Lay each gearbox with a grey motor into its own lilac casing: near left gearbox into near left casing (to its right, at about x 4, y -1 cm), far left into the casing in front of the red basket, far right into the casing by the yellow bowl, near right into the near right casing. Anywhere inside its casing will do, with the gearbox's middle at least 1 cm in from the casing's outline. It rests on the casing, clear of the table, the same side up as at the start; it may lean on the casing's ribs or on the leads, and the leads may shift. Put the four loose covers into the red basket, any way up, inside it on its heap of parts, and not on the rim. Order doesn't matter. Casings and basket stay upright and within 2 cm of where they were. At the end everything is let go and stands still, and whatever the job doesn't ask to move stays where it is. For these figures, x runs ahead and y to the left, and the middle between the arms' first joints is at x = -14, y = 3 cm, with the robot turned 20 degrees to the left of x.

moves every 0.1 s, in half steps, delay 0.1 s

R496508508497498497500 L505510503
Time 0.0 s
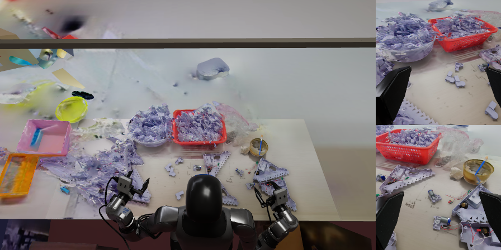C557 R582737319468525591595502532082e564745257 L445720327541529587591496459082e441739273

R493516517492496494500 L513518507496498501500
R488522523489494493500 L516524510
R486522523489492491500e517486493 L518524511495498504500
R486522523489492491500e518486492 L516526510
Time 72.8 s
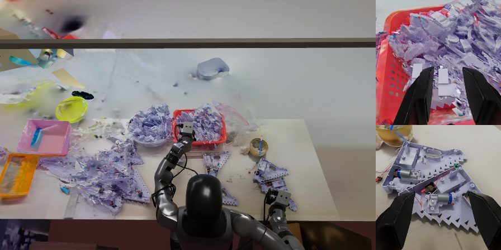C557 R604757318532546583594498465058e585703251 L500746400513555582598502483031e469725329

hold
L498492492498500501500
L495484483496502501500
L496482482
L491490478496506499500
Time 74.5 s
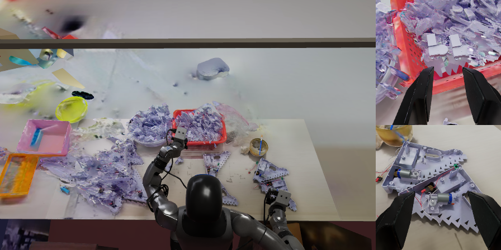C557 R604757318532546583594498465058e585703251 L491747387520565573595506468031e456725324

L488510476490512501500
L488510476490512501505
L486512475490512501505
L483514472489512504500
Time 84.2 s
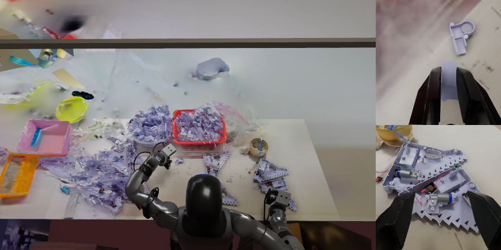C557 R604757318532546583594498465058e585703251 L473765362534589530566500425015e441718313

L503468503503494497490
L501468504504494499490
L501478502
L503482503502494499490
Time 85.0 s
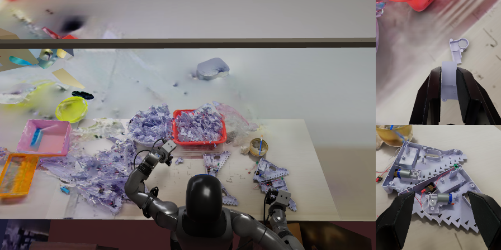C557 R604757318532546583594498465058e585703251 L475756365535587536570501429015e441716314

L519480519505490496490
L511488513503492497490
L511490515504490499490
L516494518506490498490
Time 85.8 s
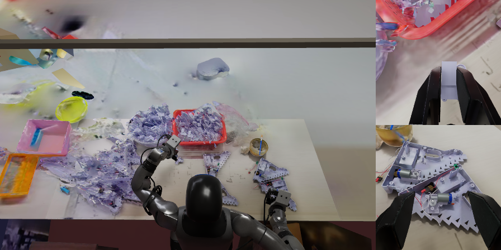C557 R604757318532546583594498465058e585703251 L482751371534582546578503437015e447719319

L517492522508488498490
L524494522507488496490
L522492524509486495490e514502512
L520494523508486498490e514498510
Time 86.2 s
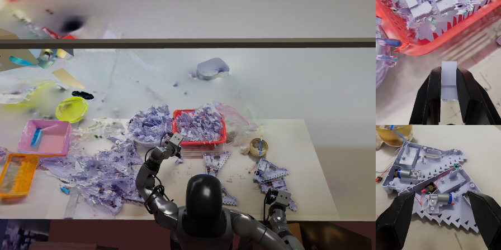C557 R604757318532546583594498465058e585703251 L486750375532579552582504443015e450722321

L521496519505490496490
L522498516505492496490
L523496520507490496490
L526492523509490495490
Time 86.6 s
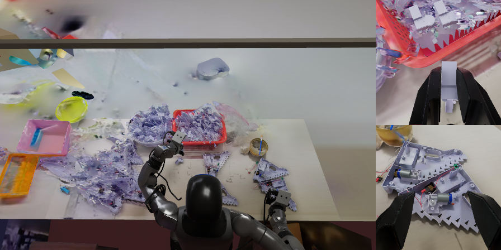C557 R604757318532546583594498465058e585703251 L489749378530576557586505449015e452722323

L527490525509488495490
L522488524510486497490
L519490519508490498490
L521490519508492498490
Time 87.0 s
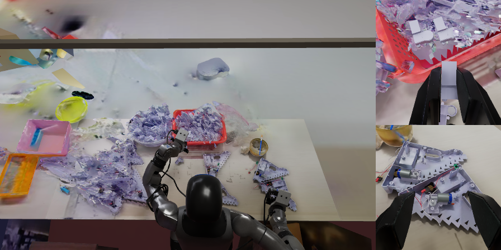C557 R604757318532546583594498465058e585703251 L493748382528572563589505455015e457724325

L522490522508490498490
L526490523510488497490
L522490524510488497490
L523488526510488497490
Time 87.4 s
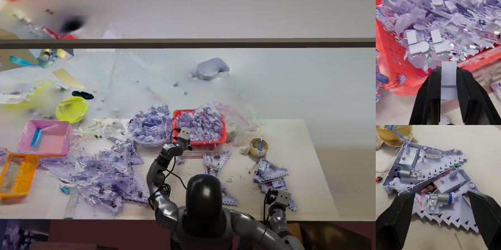C557 R604757318532546583594498465058e585703251 L497747385526569567592504460015e461725326

L519488526510488499490
L520492523510490499490
L520492523510490499490
L525490526510490499490
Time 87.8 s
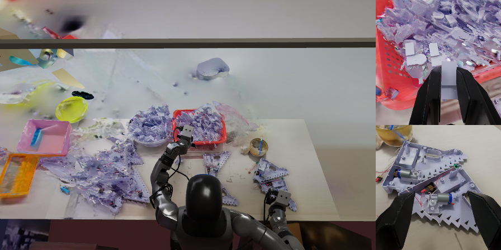C557 R604757318532546583594498465058e585703251 L501746389523565572594502467015e465725328

L523490526508490499490
L523492526509490501490
L523498526509490501490
L525500526509490501490
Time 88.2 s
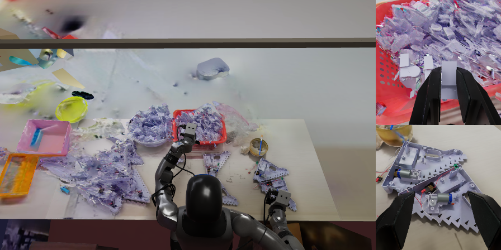C557 R604757318532546583594498465058e585703251 L505745394520562576596501473015e470725329

L521502525509492501490
L518506524509492501490
L518512524509494501490
L516510518509496501490
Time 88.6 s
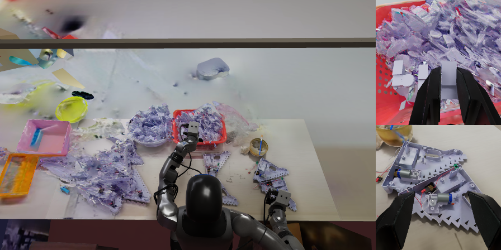C557 R604757318532546583594498465058e585703251 L508746398516560579598500480015e475725330

L516514516509496503490
L515516514509496503490
L512518511508498504490
L509518508506500505490
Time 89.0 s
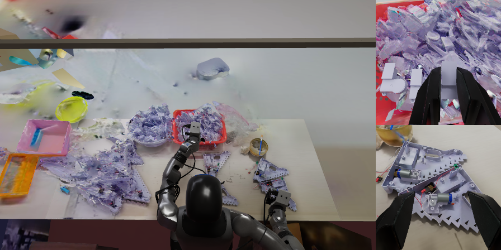C557 R604757318532546583594498465058e585703251 L510750400514557581599500484015e478725330

L508518506506502505490
L510516505503502503490
L508512504504502505490
L509508501504504505490
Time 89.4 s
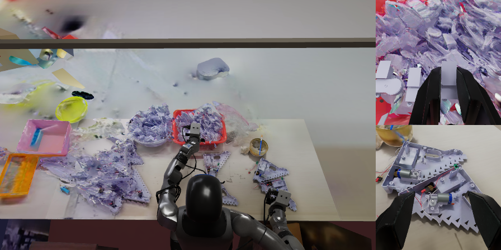C557 R604757318532546583594498465058e585703251 L510754401513557581599499485015e479726329

L511502503506504505490
L511502501504504505517
L508500499504504505517
L510496499504504505514
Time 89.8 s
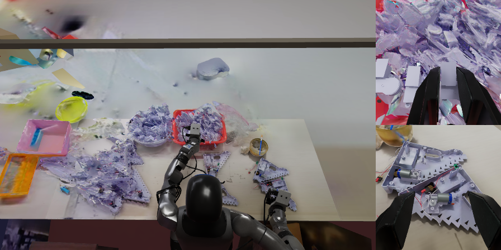C557 R604757318532546583594498465058e585703251 L510755402512557582599500485023e480727329

L510494499504504505500
L510494499504504505500
L510494499504504505500
L509494501503504503500
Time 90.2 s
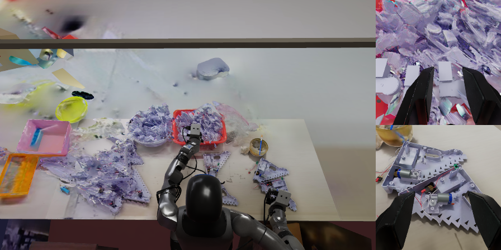C557 R604757318532546583594498465058e585703251 L510755402512556582599500485031e480727329

L506482498
L503472497
L505478494
L502478493
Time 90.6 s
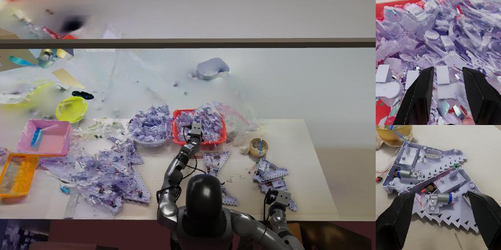C557 R604757318532546583594498465058e585703251 L511752402513555583599503483031e480726329

L499476490
L498468488
L501474489
L502486493
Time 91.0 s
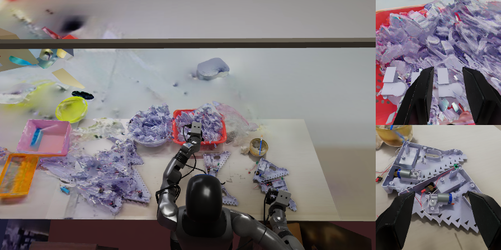C557 R604757318532546583594498465058e585703251 L511748400512555583599503483031e478725330

L501494497
hold
hold
hold
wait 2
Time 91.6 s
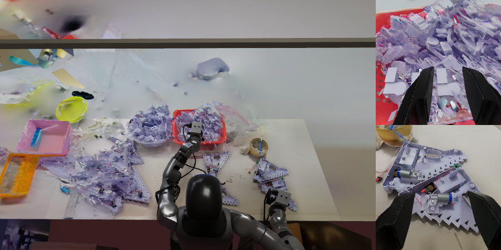C557 R604757318532546583594498465058e585703251 L511747400513555582598503483031e478725330

hold
hold
L495496491
L490490482498502501500
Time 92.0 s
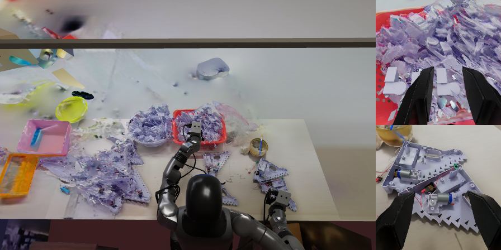C557 R604757318532546583594498465058e585703251 L511746400513555582599502483031e477725330

L485494473496506501500
L488500470494508502500
L488506468494508502500
L487504471494506500500
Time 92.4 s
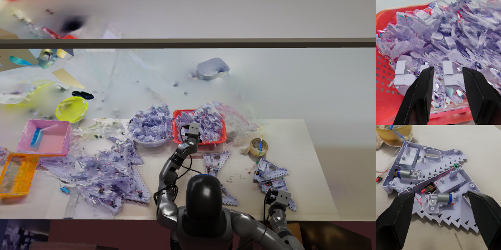C557 R604757318532546583594498465058e585703251 L507745396514557581598503481031e473727329

L490504480496504499500
L490506480496506499500
L486510477494508502500
L483512472492508502500
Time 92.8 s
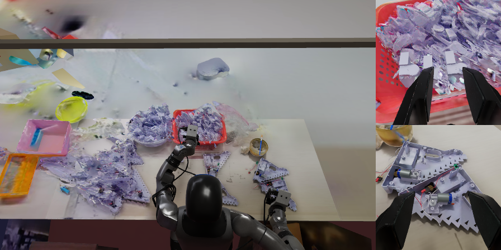C557 R604757318532546583594498465058e585703251 L505746392516559579597503478031e470728328

L485510471492508501500
L485510471492508501500
L483510472492508501500
L483510472492508501500
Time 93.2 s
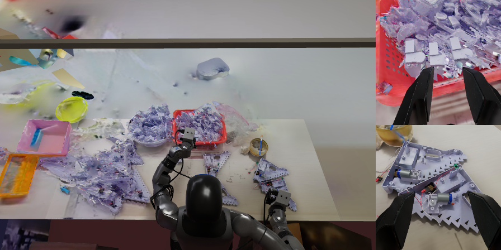C557 R604757318532546583594498465058e585703251 L501747388518563576596504473031e465730326

L486510477494506500500
L486510477494508502505
L484510476492508502505
L479512473490508501500
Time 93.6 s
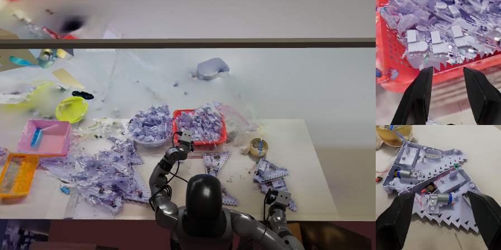C557 R604757318532546583594498465058e585703251 L498748384520565573595505469034e462730324

L483514472490510501500
L482514470490510501500
L482512470490510501500
L485512473490508501500
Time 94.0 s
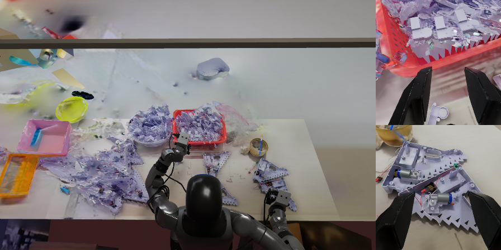C557 R604757318532546583594498465058e585703251 L494750380522569569593505464036e457730322

L484512476492508501500
L483512474490508501500
L478512471490508501500
L482514470489510499500
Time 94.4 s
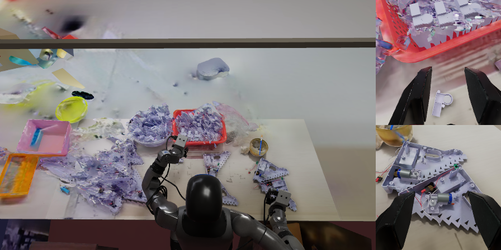C557 R604757318532546583594498465058e585703251 L491751375524573564591505460036e454730321

L480514471489510499500
L480512471490510501500
L483512474490508501500
L483514474490508501500
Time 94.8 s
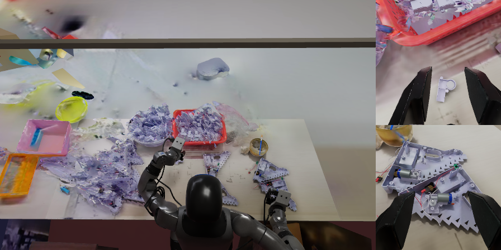C557 R604757318532546583594498465058e585703251 L488752371527576559589504454036e450729318

L481514473492506501500
L478514471492506501500
L480514471492508501500
L481512474492508501500e472484479
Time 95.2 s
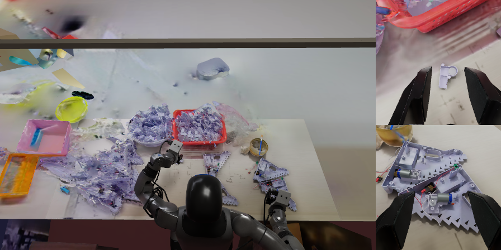C557 R604757318532546583594498465058e585703251 L485754366528579554586503450036e447728316

L484510482494504500500e478482484
L486516483494502500505
L493520483493504498505
L484520484494502500500
